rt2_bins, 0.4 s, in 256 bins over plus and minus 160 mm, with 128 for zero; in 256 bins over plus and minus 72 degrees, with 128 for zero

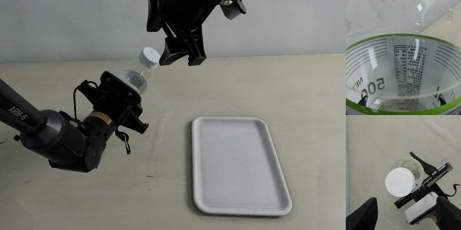R 362 7 271, 36 39 -84, -82 -30 -49, 63. L 428 94 108, 95 -24 -21, -32 -78 -53, 57. Camera -13 0 470, 71 -2 -71, -4 -100 0

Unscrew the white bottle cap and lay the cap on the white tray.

0 128 128 128 128 128 128 97 127 129 128 129 128 126 213
